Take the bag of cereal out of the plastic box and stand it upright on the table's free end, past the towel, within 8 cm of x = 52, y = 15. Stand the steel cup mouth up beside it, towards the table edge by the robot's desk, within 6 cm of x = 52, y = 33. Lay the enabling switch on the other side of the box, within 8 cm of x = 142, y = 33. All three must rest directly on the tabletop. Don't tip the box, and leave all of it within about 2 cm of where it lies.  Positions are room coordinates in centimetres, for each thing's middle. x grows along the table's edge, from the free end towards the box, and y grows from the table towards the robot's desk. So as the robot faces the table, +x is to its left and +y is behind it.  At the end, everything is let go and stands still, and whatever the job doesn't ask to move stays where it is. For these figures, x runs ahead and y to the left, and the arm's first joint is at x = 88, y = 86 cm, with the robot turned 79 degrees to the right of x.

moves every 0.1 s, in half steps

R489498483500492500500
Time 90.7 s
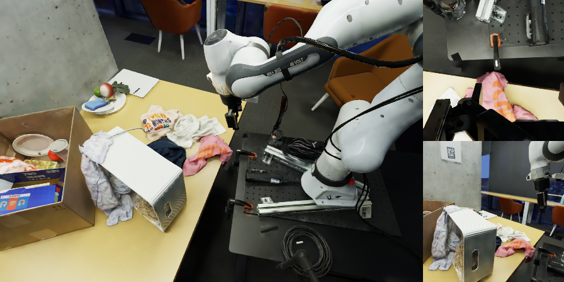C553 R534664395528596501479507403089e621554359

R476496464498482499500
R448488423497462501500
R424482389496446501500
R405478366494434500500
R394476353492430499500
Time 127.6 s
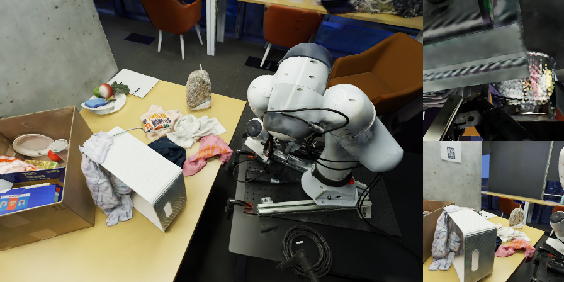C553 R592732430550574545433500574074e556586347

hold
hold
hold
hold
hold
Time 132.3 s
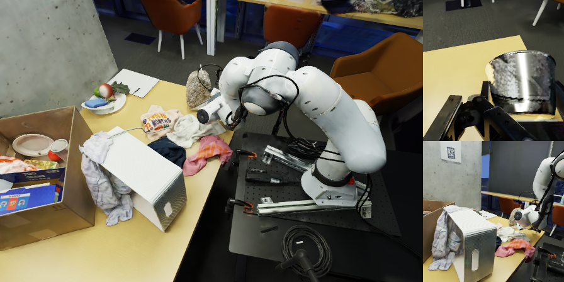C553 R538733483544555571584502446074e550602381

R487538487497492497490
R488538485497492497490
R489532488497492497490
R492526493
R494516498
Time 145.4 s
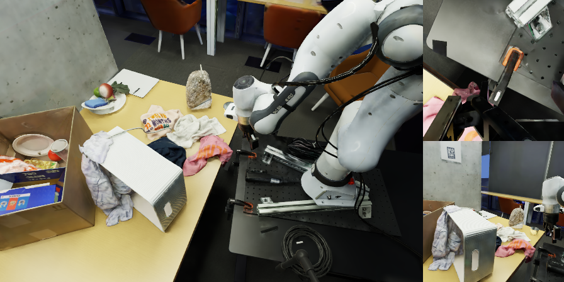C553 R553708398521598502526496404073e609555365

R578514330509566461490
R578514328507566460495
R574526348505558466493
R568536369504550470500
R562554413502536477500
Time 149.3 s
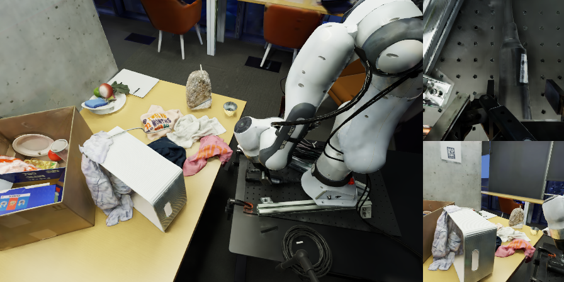C553 R573722366544589494486500401062e596558362

R516520503501492498500
R516522503501492498500
R513524505501492498500
R511526504501494498500
R511528504
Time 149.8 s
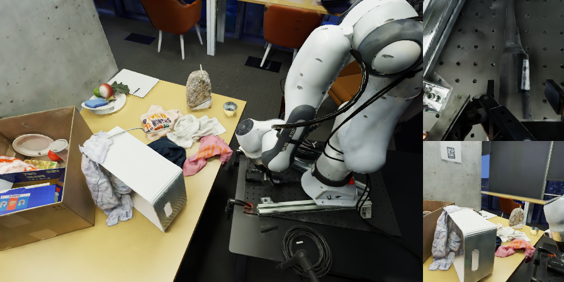C553 R575724366545589494488500401062e595558363

R511526504
R513528505
R513528505
R511526504
R511528504
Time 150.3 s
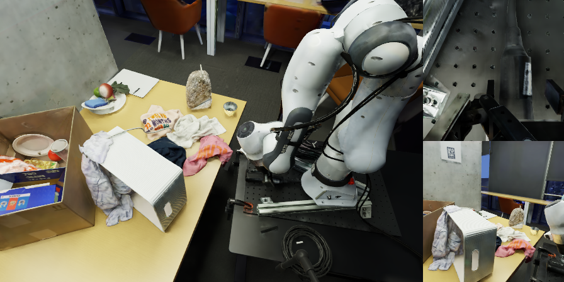C553 R576726366545589494488500401062e591559364

R511528504
R511526504
R511522504
R509518505
R507514504
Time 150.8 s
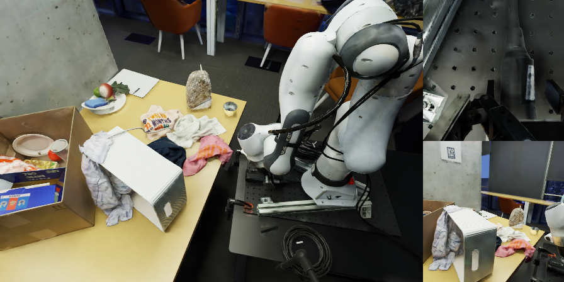C553 R577729366545589494488500401062e588561364

R505512504
R503510503
R503510503
R503510503
R504508501
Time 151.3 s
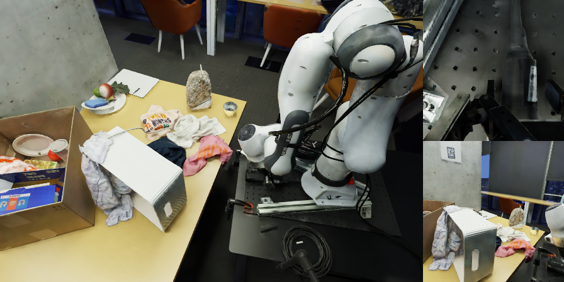C553 R578730366545589495489500401062e587561365

R502504501
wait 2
R496498501
R496498501
R496498501
R496498501
R497498501
hold
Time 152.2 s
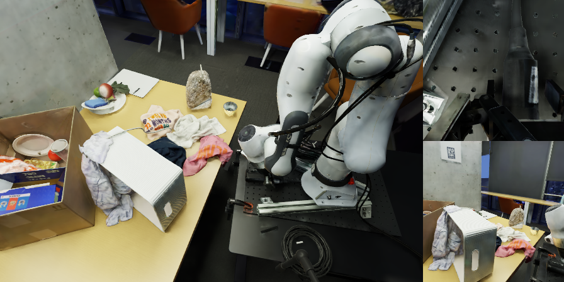C553 R578730366546589496489501401062e586562365

hold
hold
R500498500500500500460
R500498500500500500460
R500498500500500500460
R500498500500500500460
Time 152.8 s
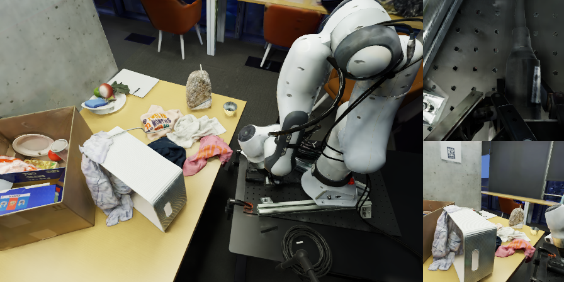C553 R578730366545589496489501401042e586562365

R500498500500500500460
R500498500500500500460
R500498500500500500460
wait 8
R495494502
R489488502
R472474507
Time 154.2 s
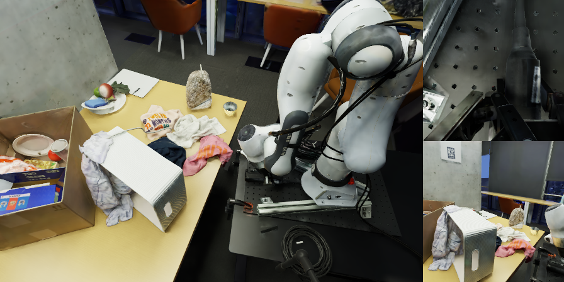C553 R577730366545589496489501401042e587561365

R458464511
R424466525
R397472534
R377482542
R369492550
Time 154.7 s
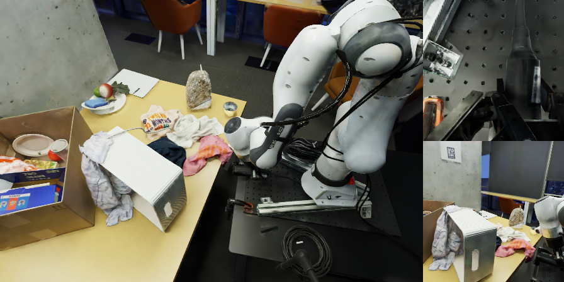C553 R561723372543590498489503401042e589561365

R365502553495498496490
R365512555494498494490
R371516549492504493490
R377516542493510491490
R404508514492534493490
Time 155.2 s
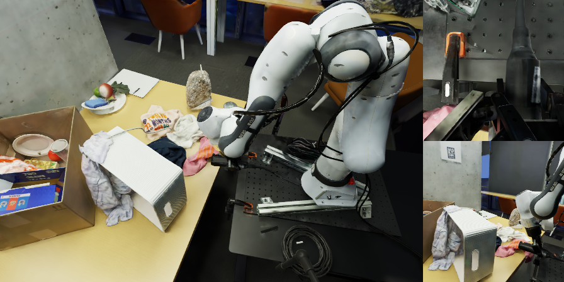C553 R537721381543590497485504401042e580565368

R427498483491556495490
R451486458491578495490
R466474444492590497490
R473466436492596497490
R479458433494600498490
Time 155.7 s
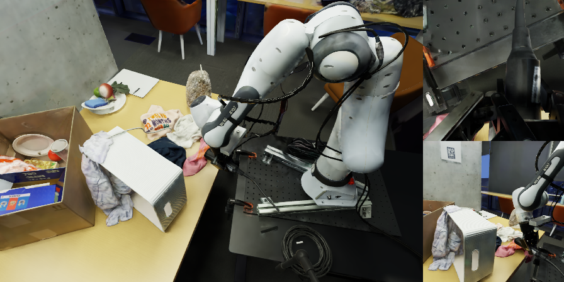C553 R528717375536590475440502420042e579566369

R481456421494602498490
R484456410494602500490
R483462390496602501490
R480468375499604502490
R477478352502602501490
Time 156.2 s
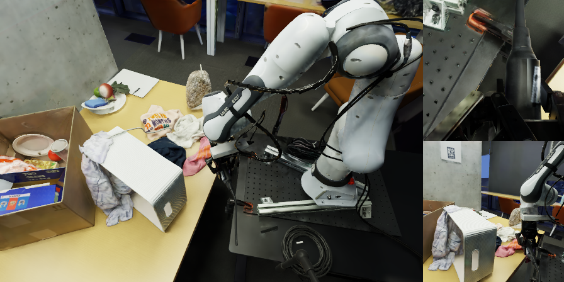C553 R521710358514588455404500472042e587562365

R478484338504602501490
R471492331504594499490
R466500334504590499490
R453510342503580499490
R441522351503572499490
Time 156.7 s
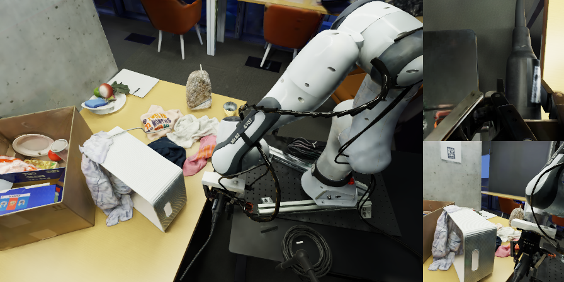C553 R514708324487588455404500527042e591560354

R427536356503564497490
R410548357501560496490
R398560355501558496490
R393570355499556496490
R384580371501554496490
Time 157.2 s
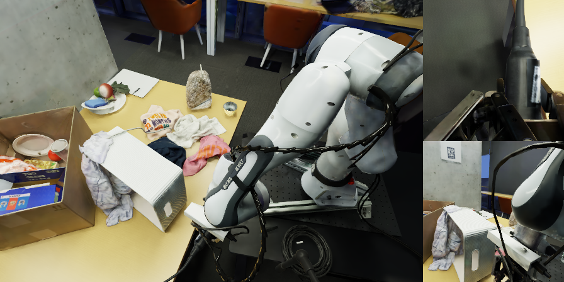C553 R499710296473588461417499556042e579567343

R374588387501554496490
R357596419501550496490
R341602445503546497490
R327608474507542498490
R321610487506540500490
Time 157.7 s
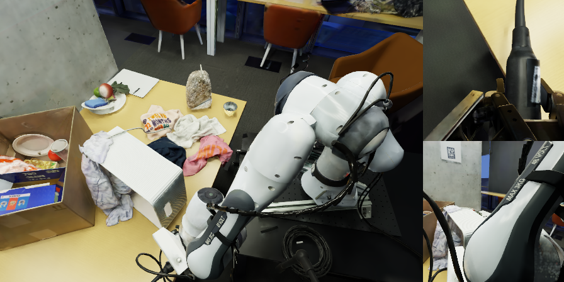C553 R474721282466589469436502577042e565584327

R326608491504534501490
R331606493504532501490
R372596496502522501490
R411588499502512501490
R448578499501506503490
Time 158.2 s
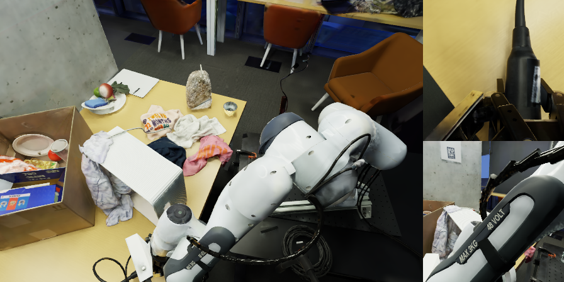C553 R452734281462589476448501585042e558604315

R467568503
R477554505
R480546508
R485536507
R487530508
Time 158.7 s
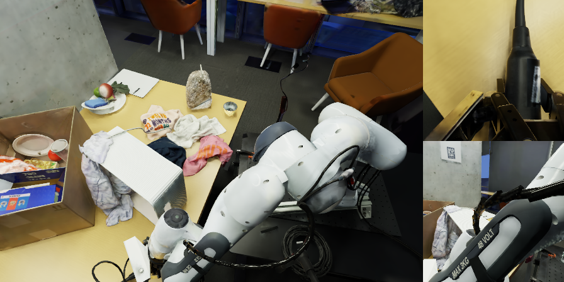C553 R449739281461589476448500585042e556610314

R491528507
R494526506
R496526507
R496526507
R496524507
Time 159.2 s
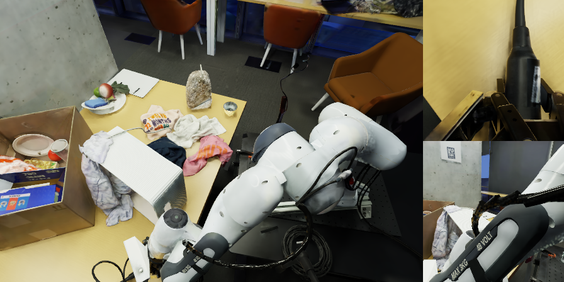C553 R448740282461589477448500586042e556611314

R496518505
R496510501
R496500499
R497496497
R500496500
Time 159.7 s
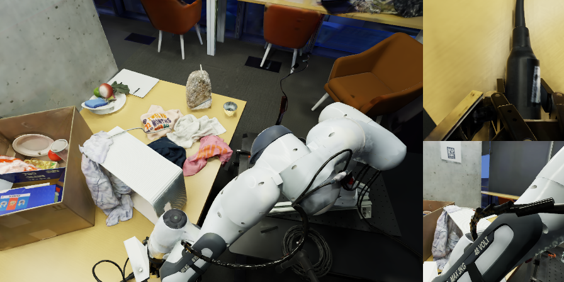C553 R448742282461589476449500586042e555613314

hold
hold
hold
R504500501
R504500501
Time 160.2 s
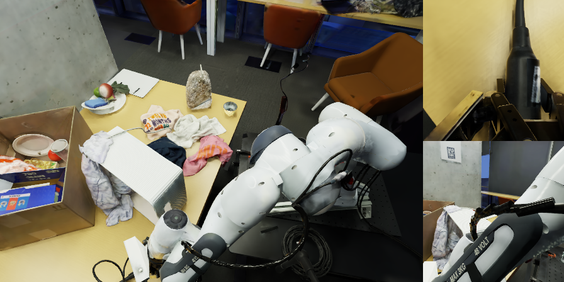C553 R448742282461589476449500586042e555613314

R504500501
hold
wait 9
R502498501500498500525
R502498501500500500525
R502498501500500500525
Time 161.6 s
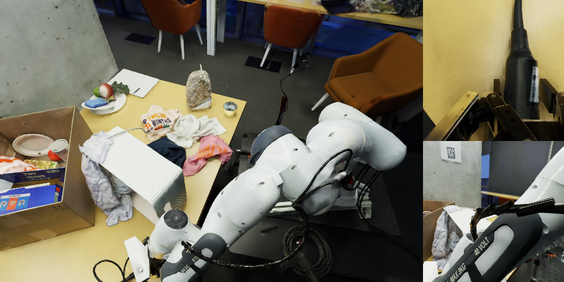C553 R447742282460589477449500586054e555613314

R503500499501500498517
R504502499501500498507
R506502500
R506502502
R503502503
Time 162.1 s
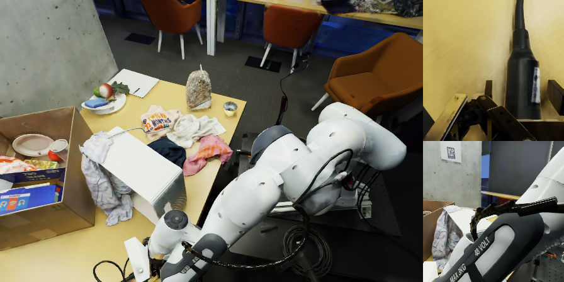C553 R448742282460589477449500586066e555613314

R503502503
hold
hold
hold
R498482499
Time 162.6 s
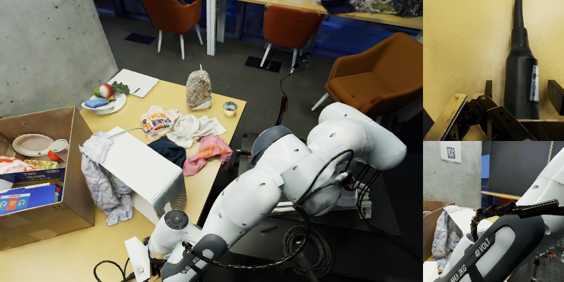C553 R448742282460589477449499586066e555612314

R496464501
R491428501
R489400501
R494404500
R499420502
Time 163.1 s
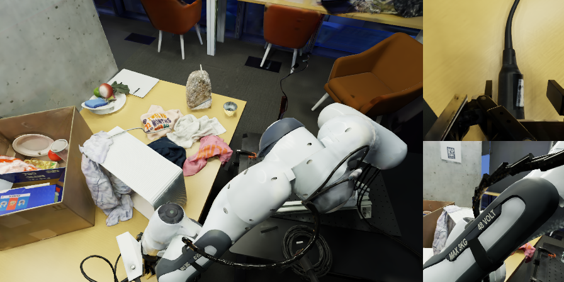C553 R444728282459588477450500587066e558606313

R508456503
R509486505
R509504505
R506510502
R504508501
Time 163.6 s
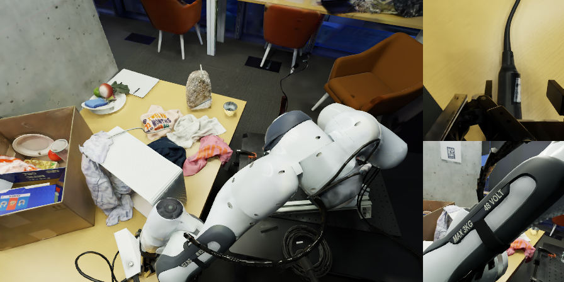C553 R445724283460589476450501587066e560601314

R501506498
R498504499
hold
hold
hold
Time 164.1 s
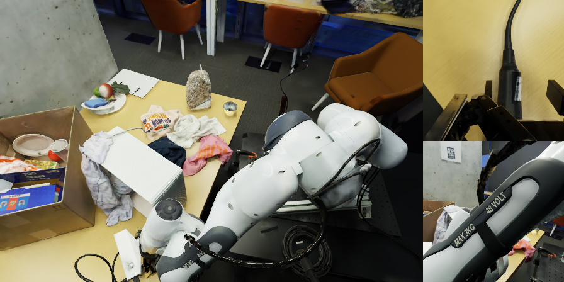C553 R446724282461589477449500586066e560601314

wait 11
R497500497
R497500497
R497500497
hold
hold
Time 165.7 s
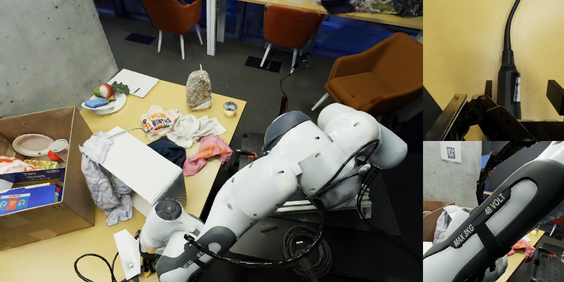C553 R445725283461589477449500586066e560601314

hold
hold
hold
hold
hold
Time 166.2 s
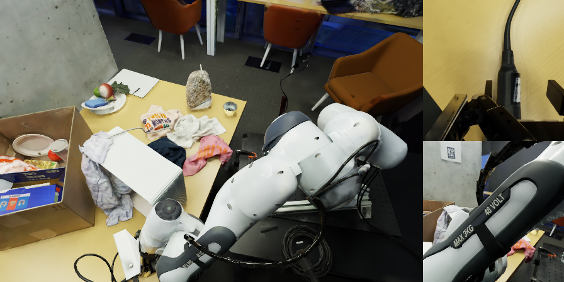C553 R445725283461589477449500586066e560602314

hold
hold
hold
hold
hold
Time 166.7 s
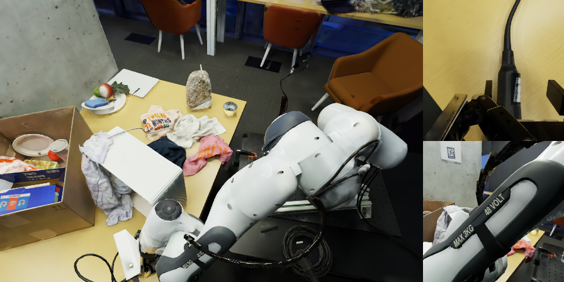C553 R445725282461589477449500586066e560602314

hold
hold
hold
hold
hold
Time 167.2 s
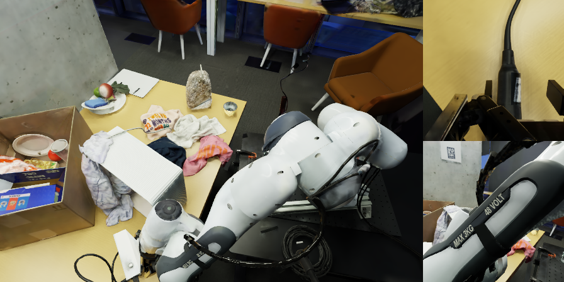C553 R445725282461589477449500586066e560602314

done
